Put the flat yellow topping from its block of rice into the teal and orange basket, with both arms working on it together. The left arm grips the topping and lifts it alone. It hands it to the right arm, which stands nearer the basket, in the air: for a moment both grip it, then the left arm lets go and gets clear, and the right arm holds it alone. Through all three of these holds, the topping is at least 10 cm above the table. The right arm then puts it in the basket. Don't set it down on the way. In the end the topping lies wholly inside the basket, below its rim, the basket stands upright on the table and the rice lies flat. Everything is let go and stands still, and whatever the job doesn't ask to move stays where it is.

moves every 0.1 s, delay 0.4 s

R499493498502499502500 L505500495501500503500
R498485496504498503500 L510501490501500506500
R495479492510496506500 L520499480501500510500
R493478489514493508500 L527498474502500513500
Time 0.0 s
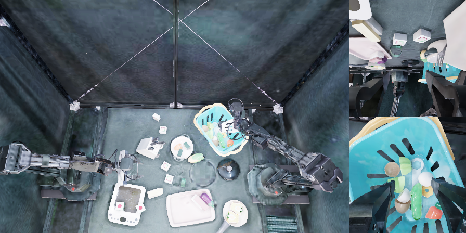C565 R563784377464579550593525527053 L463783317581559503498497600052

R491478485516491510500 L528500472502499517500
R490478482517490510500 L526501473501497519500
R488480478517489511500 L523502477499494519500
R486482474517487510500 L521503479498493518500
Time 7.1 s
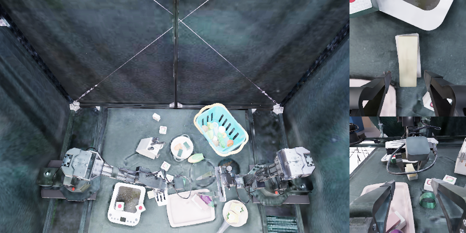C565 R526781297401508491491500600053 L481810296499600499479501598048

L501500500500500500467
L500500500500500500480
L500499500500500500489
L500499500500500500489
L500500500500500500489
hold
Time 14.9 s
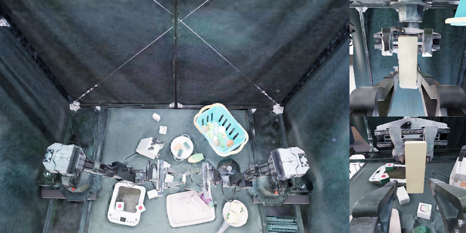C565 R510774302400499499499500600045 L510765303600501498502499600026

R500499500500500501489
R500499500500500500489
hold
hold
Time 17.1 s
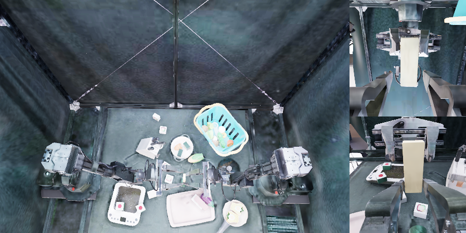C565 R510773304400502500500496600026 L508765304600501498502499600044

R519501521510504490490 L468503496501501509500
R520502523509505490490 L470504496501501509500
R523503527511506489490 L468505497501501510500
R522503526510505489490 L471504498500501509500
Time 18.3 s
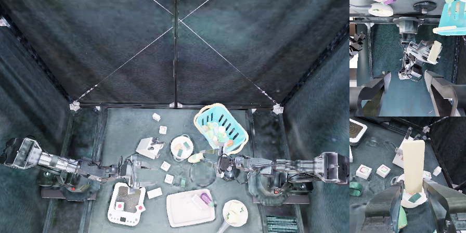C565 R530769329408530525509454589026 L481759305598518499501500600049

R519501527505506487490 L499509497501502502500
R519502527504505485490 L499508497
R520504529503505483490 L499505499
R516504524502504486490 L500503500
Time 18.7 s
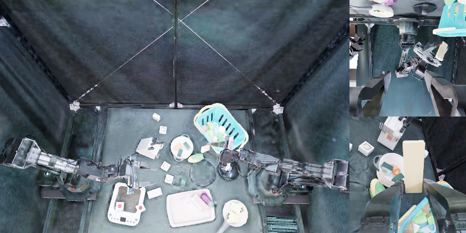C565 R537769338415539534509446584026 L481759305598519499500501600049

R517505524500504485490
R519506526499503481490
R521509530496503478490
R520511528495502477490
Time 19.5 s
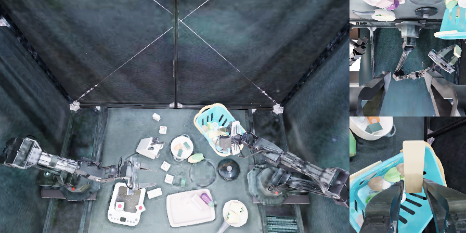C565 R553771358443568546492440579026 L480762304598521498502500600049

R510516514488494481490
R509517511486494481490
R507518508485492482490
R506518507485491483490
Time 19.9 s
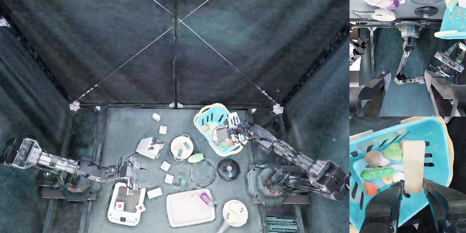C565 R559776366463585537475452584026 L480761304598521498502500600049

R504519505485491484490
R503519503485491485490
R502523501486491487490
R502526500488493490490
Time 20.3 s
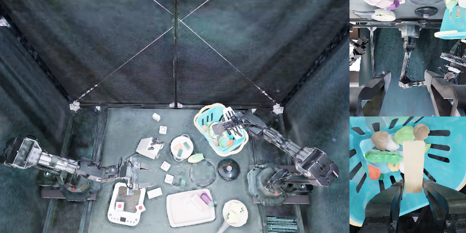C565 R562781369481596520458474587026 L480762304598521498502500600049

R500528500493496494490
R500526500497498498490
R500523500
R501521497
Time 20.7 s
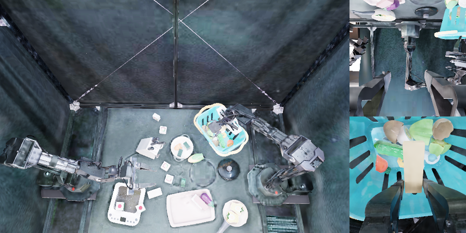C565 R563787370496600504448494585026 L480762304598521498502500600049

R501518497
R501515496
R501513496
R502513496
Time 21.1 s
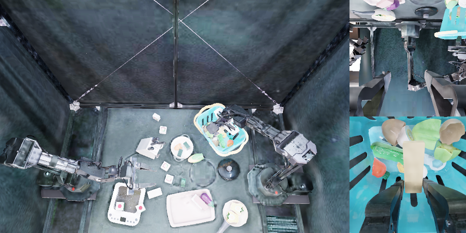C565 R563796371499600499445500584026 L480762304598521498502500600049

R502513496
R502512496
R502510496
R502507495
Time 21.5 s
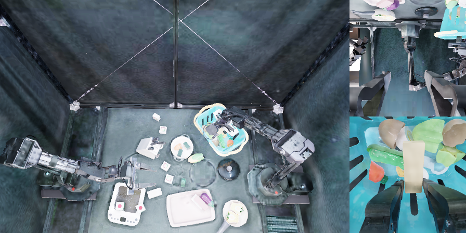C565 R563800372499600499445500584026 L480762304598521498502500600049

R502505496
R502504496
R502504495
R502504495
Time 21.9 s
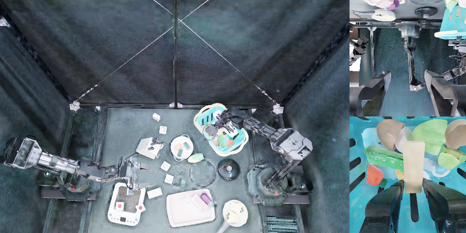C565 R563803372499600499445500584026 L480762304598521498502500600049

R501503496
R500502498
hold
hold
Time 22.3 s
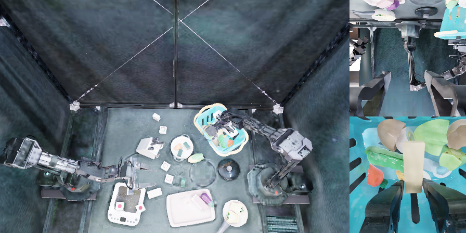C565 R563803371500600499445501583026 L480762304598521498502500600049

hold
hold
R500500499500500500514
R500500499500500500514
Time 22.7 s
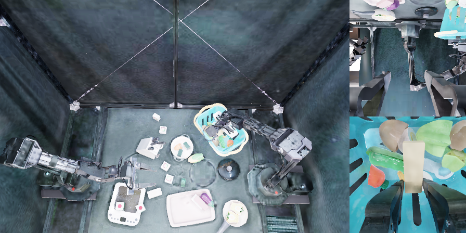C565 R563804371500600498445502583026 L480762304598521498502500600049

R500500500500500500511
hold
hold
hold
hold
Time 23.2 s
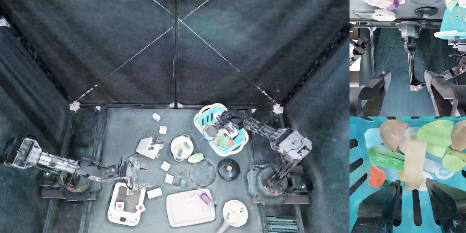C565 R563804371500600498445502583037 L480762304598521498502500600049

R499491501
R499483501
R498466502
R498453503
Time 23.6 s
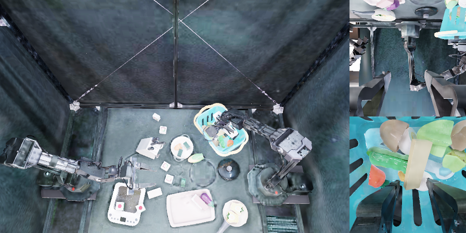C565 R563804371500600498445502583039 L480762304598521498502500600049

R498444503
R498441502
R498445502
R498451502
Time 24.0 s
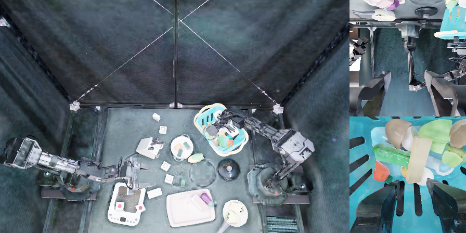C565 R564798370501600496445504583039 L480762304598521498502500600049

R498468503
R499483502
R499492502
R498494503
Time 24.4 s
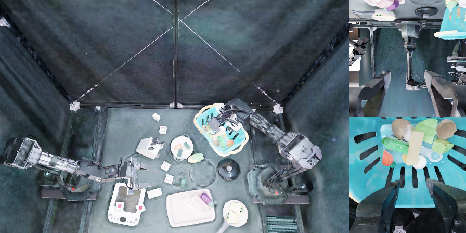C565 R563780370501600497445503583039 L480762304598521498502500600049

R498494503
R498494503
R499496502
R500497501
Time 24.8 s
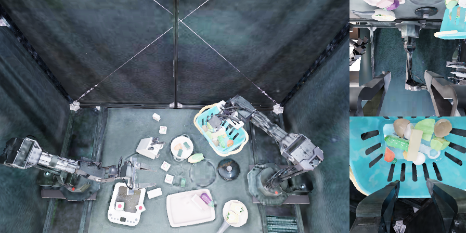C565 R563775370501600496444504583039 L480762304598521498502500600049

hold
hold
hold
hold
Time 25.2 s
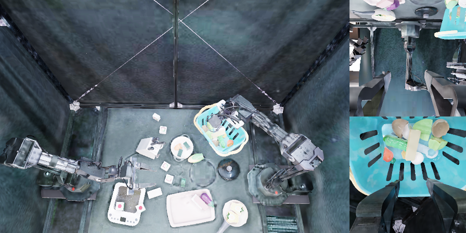C565 R563774370500600498444502583039 L480762304598521498502500600049

hold
hold
hold
hold
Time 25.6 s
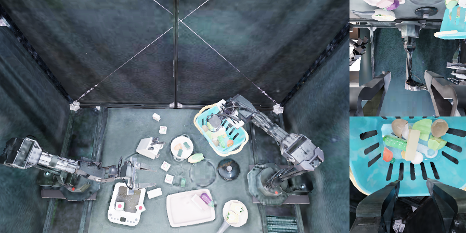C565 R563774371500600498444502583039 L480762304598521498502500600049

hold
hold
hold
hold
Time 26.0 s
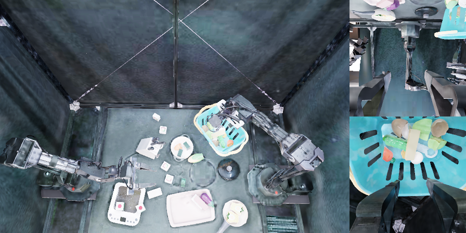C565 R563774371500600498444502583039 L480762304598521498502500600049

hold
hold
hold
hold
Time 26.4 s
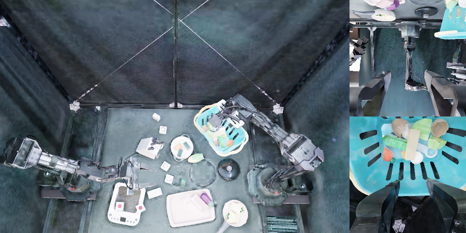C565 R563774371500600498444502583039 L480762304598521498502500600049

done
